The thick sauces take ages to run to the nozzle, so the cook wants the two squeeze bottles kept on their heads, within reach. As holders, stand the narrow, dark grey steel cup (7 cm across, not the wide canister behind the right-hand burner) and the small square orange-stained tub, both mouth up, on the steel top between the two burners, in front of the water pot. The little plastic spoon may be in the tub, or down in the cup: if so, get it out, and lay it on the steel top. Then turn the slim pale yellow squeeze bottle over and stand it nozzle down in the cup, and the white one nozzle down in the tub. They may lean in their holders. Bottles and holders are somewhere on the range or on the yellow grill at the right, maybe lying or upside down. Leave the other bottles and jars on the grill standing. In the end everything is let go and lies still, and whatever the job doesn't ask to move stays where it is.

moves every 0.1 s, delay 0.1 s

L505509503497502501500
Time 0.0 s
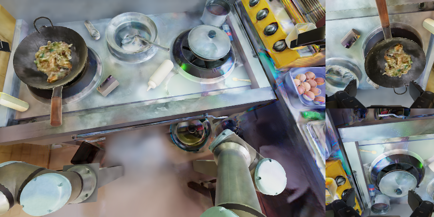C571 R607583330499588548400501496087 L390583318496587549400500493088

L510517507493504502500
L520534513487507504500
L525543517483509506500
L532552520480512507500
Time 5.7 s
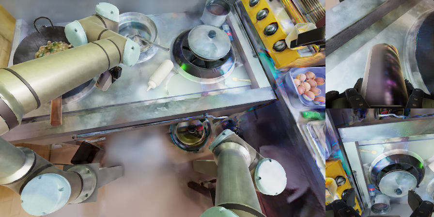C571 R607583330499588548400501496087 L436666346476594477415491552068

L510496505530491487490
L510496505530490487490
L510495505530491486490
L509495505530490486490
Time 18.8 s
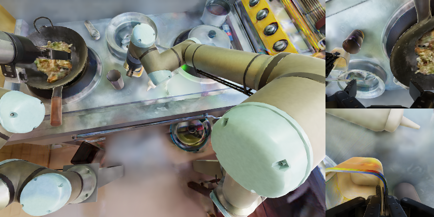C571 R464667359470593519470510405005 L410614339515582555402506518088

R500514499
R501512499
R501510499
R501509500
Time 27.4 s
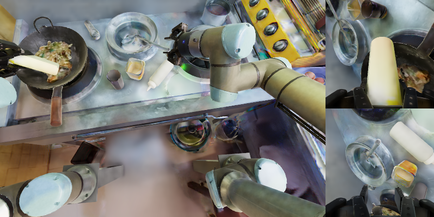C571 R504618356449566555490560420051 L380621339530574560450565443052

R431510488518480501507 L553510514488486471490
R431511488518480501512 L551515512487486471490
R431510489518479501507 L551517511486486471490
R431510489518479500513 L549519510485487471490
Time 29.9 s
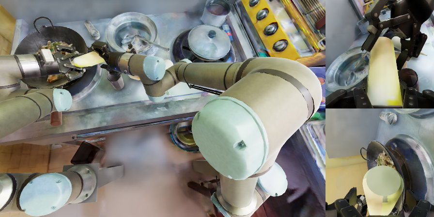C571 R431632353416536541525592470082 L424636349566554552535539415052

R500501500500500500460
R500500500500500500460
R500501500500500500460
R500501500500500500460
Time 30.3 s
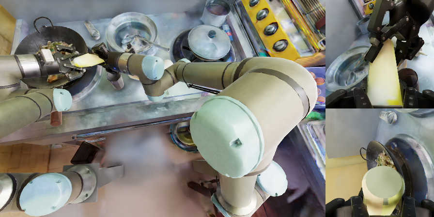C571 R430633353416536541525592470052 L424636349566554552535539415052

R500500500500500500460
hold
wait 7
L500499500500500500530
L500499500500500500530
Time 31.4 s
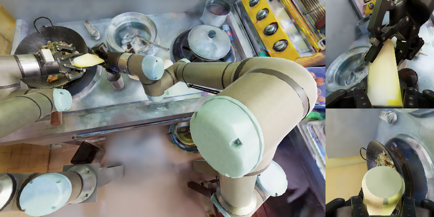C571 R430633353416536541525592470051 L424636349566554552535539415052

L500499500500500500530
L500501500500500500524
L500501500500500500511
hold
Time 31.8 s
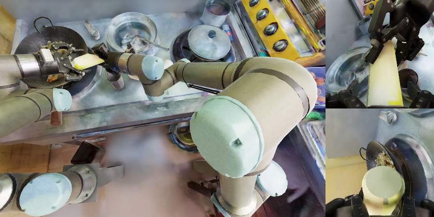C571 R430633353416536541525592469051 L424635350566554552535540415082

hold
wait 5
L493495494
L486490489
R501499500503498497490 L474478480
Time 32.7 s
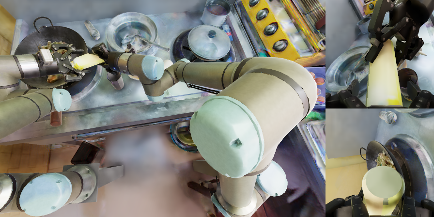C571 R430633353416536541525592470051 L423635348566554552535539415082

R502499499506496493490 L467472475
R505496498511493486490 L460464474498495507500
R507494498514491482490 L457462477497491514500
R508492498517489479490 L462463486495486522500
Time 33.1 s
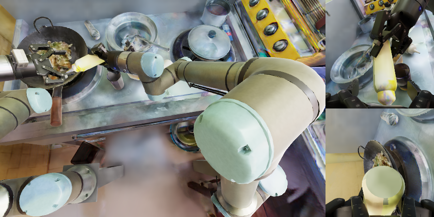C571 R431633353418542539537591480051 L411625340562558553536539415082

R508493498518488478490 L468469493494485524500
R508491498520488477490 L476473499494485525500
R509491498520488476490 L478475499494486523500
R508491498520488476490 L483480499496489518500
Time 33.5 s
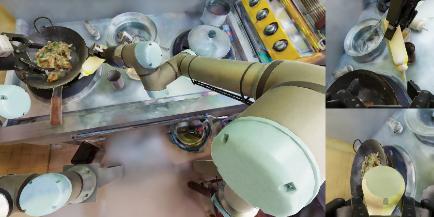C571 R434631352426555539562578507051 L399615337532577556539543419082

R509491498519488476490 L488484500497492513500
R508491498519487477490 L494492500499496506500
R509490498519487477490 L498495501
R508490498519487477490
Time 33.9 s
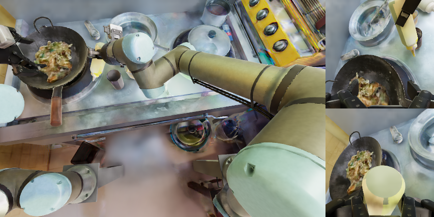C571 R438629352438566543579551534051 L395610336515582555540546421082

R509491498520488476490
R508491498518489478490
R508492499517489479490
R505492499513492485490
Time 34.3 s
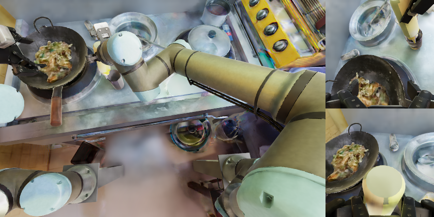C571 R441626351451571551582517555051 L395610337515582555540546421082

R504494499510494488490
R502496499505497495490
R501497500502499498490
R500497500
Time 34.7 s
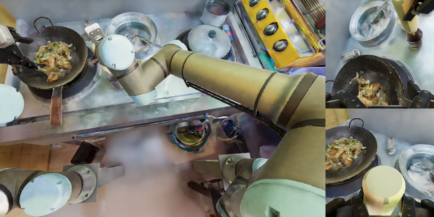C571 R442625350457571556579500561051 L395610337515582555540546421082

R500498501
R500498500
R500498500
hold
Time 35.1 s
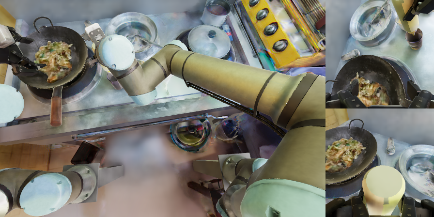C571 R442625351457571556579500561051 L395610337515582555540546421082

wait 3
R501510501
R501520501
R502534501500500499490
R502540501
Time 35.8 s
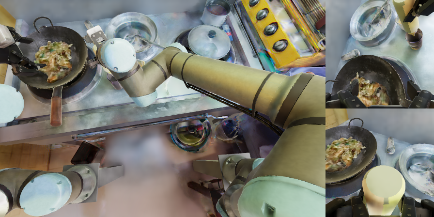C571 R442628351457570556579500561051 L395610337515582555540546421082

R502543501
R501542501
R500540500
R500539500
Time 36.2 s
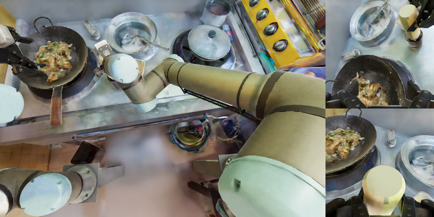C571 R443642351457571556579500561051 L395610337515582555540546421082

R500529500
R500521500
R500514500
R501514500
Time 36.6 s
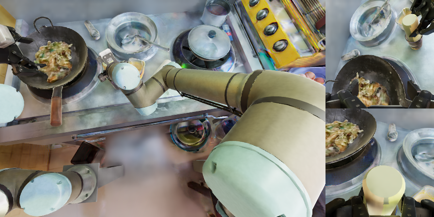C571 R443651351457571556579500561051 L395610337515582555540546421082

R501509500500499500530
R501506499500499499530
R501506499500500499530
R501505500500500499525
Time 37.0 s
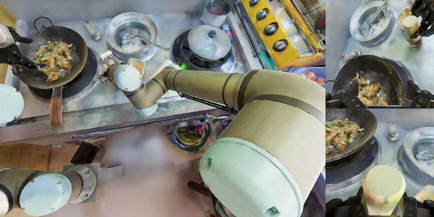C571 R443653351457570556579499561063 L395610337515582555540546421082

R500504500500500500512
R500504500
R500503500
hold
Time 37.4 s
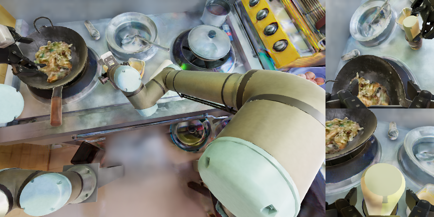C571 R443654351457570556579499561081 L395610337515582555540546421082

hold
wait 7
R505491493
R509483487
R517471478
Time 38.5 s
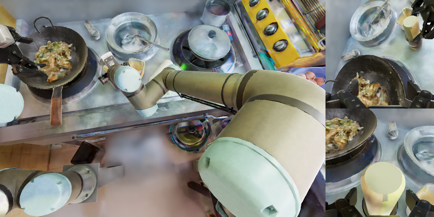C571 R443654351457571556579499561081 L395610337515582555540546421082

R519465475
R530467477495505501500
R536474483490509502500
R545495499482516505500
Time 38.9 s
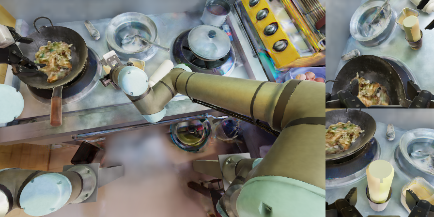C571 R450643342458571556580500561081 L395610337515582555540546421082

R546511511478519506500
R548524521475523507500
R546524521475523507500
R547525521475523507500
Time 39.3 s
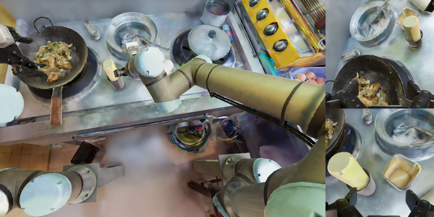C571 R466645345464582545590518539081 L395610337515582555540546421082

R547524521475522507500
R547524521475522507500
R546523521475523507500
R546525521474523506505
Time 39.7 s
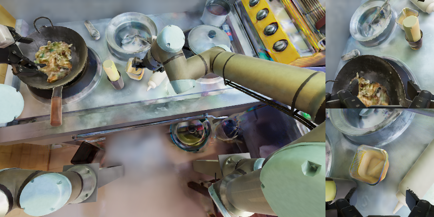C571 R483654352467591527594533504081 L395610337515582555540546421082

R545524521474523506505
R543524520476521506505
R541522519477521506500
R532517515483516505500
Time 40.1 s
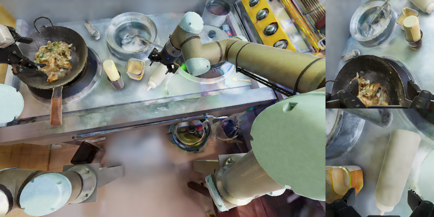C571 R499663360465594506587535466086 L395610337515582555540546421082

R524512511487512504500
R511506505494505502500
R505503502497502501500
hold
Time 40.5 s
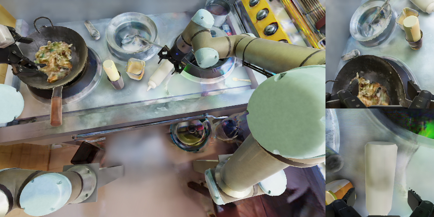C571 R509669364461592496578531446086 L395610337515582555540546421082

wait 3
R497509501
R493518502500501500500
R490525501
R490525500500502500500
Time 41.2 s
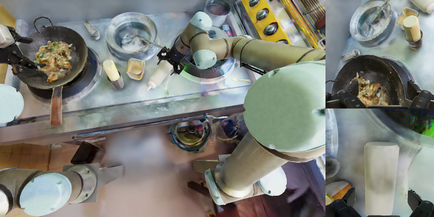C571 R507672365460592496578531446086 L395610337515582555540546421082

R491523500
R491522500
R491520499
R491520498
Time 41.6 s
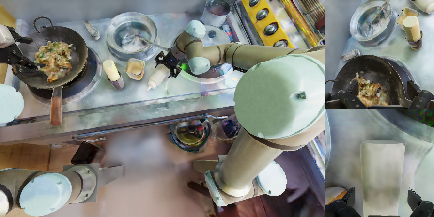C571 R504681365460592497577531445086 L395610337515582555540546421082

R495512499499500500460
R498506499499500500460
R500500500500500500460
R500500500500500500460
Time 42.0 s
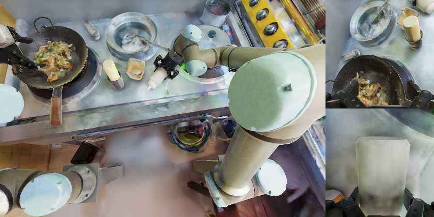C571 R502685364460592496577531445067 L395610337515582555540546421082

R500500500500500499460
R500500500500500500460
R500500501501500500460
hold
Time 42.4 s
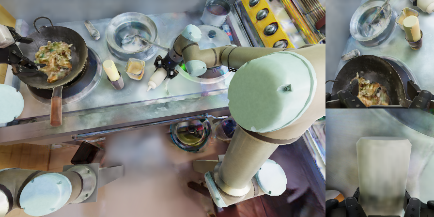C571 R502685364461592496578530445064 L395610337515582555540546421082

hold
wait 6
R501489494
R502479489
R503463480
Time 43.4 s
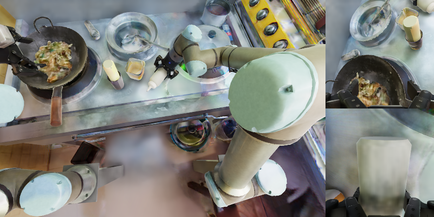C571 R503683364461592496577531445064 L395610337515582555540546421082

R504456476
R504449472
R504448472501499500490
R497448478508494501490
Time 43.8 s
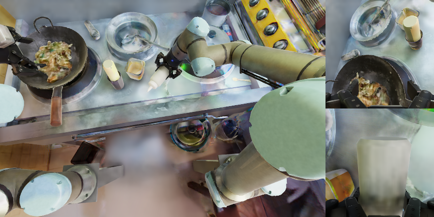C571 R504667355461592496577531445064 L395610337515582555540546421082

R491449484514490502490
R481462498522484503490
R477475508526482503490
R473485515529479503490
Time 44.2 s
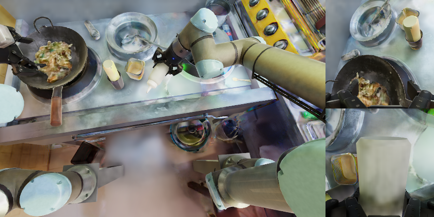C571 R500651351458590508583542463064 L395610337515582555540546421082

R473486516528480504490
R473486516528479504490
R473488516528480504490
R473487515528479503490
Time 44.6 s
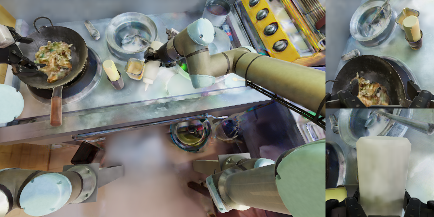C571 R490645357449581528585553503064 L395610337515582555540546421082

R473487516528480504490
R473487516528479504490
R473488515528480504490
R473487515528480503490
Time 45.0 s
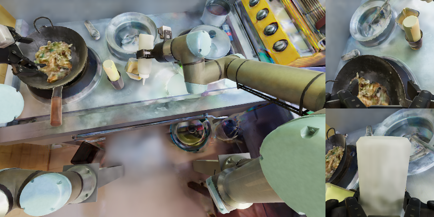C571 R481640363436566540576548543064 L395610337515582555540546421082

R472486516528480504490
R472486516528479504490
R473487516528479504490
R475487514527481503490
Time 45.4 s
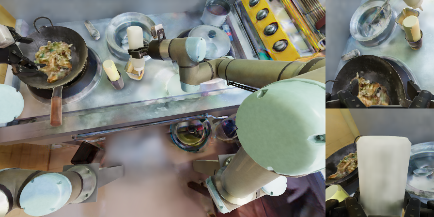C571 R470635368422548542559531575064 L395610337515582555540546421082

R476488514526482503490
R482491510520486502490
R487493509515489502490
R494497504507495501490
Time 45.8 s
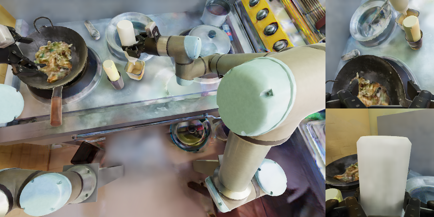C571 R462631373413533536541507591064 L395610337515582555540546421082

R497499502503498501490
hold
hold
hold
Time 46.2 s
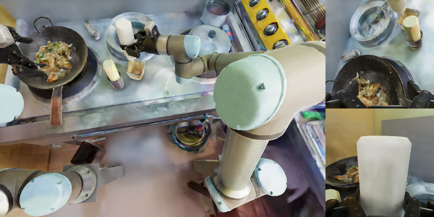C571 R461630374411530535538503593064 L395610337515582555540546421082

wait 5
R501511500
R502523500
R503537500499500500490
R503541500
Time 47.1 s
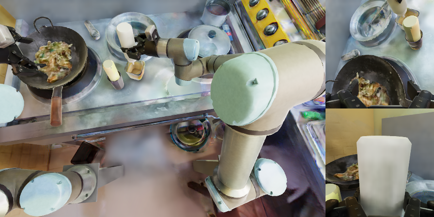C571 R461636373411530535538504593064 L395610337515582555540546421082

R502542500
R501540500
R500530502
R500521503
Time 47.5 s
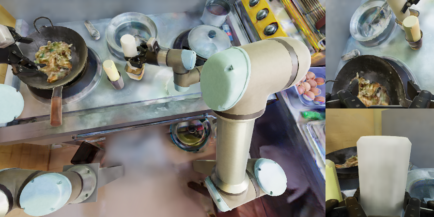C571 R462650373411531535538505593064 L395610337515582555540546421082

R499512504
R499511504
R499506503500500500524
R500503502500500499524
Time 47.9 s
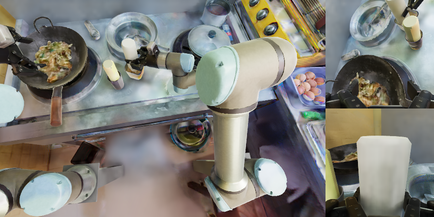C571 R461655374411530535537504593064 L395610337515582555540546421082

R501503501499501499524
R500501501500501500520
R500499500500500500507
hold
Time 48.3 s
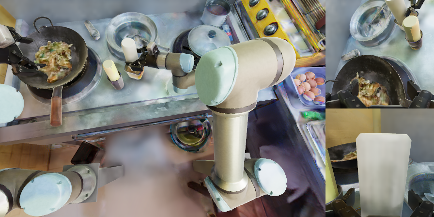C571 R461656374411531535538504592087 L395610337515582555540546421082

hold
R500498501
hold
hold
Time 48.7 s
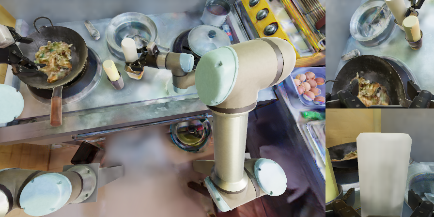C571 R461656374411531534538504593087 L395610337515582555540546421082

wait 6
R509496496
R518493493
R532488488
R537485485
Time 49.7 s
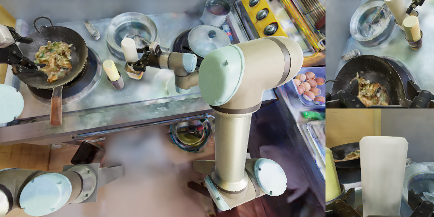C571 R465654373411531534538504593087 L395610337515582555540546421082

R543482484
R543481486
R548478490
R552474492
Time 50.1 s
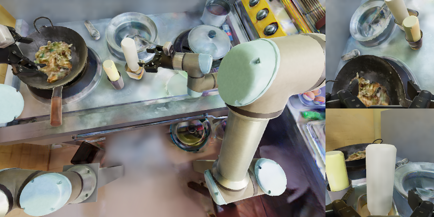C571 R480648368411531534538504593087 L395610337515582555540546421082

R558471496
R560469497
R561468499
R560467498
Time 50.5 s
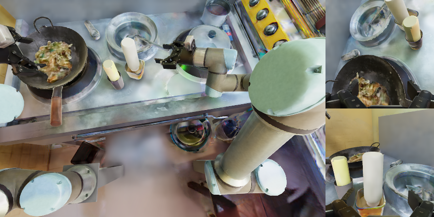C571 R501637366411531534538504593087 L395610337515582555540546421082

R556470499
R553472498
R540480499
R530484499
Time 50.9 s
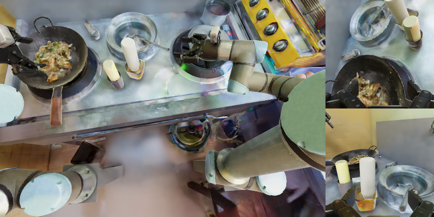C571 R519627366411531534538505593087 L395610337515582555540546421082

R514493499
R506496500
hold
hold
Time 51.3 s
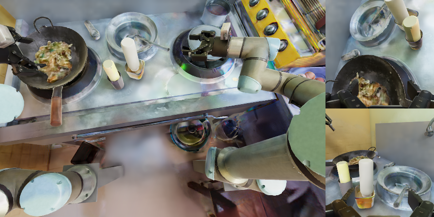C571 R526623366411531535538504593087 L395610337515582555540546421082

hold
hold
hold
hold
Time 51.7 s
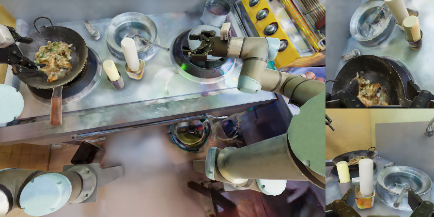C571 R526623366411531535538504593087 L395610337515582555540546421082

hold
hold
hold
hold
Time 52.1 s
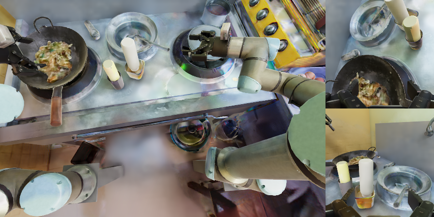C571 R526623366411531535538504593087 L395610337515582555540546421082

hold
hold
hold
hold
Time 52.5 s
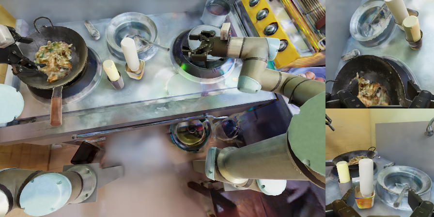C571 R526623366411531535538504593087 L395610337515582555540546421082

done
